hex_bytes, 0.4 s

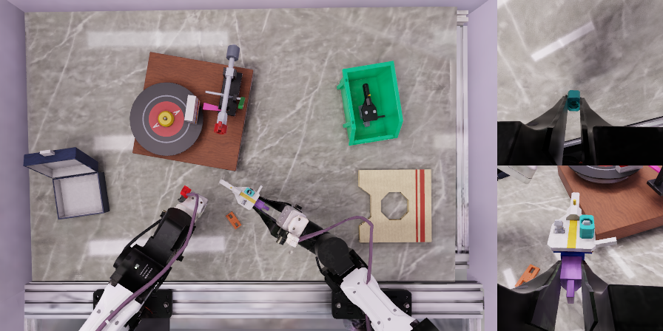R 18 758 -90, -86 12 50, 51 2 86, 20. L -183 810 -174, 8 98 18, 89 1 -46, 13. Camera 856, -1 100 0, 100 1 0

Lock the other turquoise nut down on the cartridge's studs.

800800800800800800FFF7FF8007FF7FF808800FFF
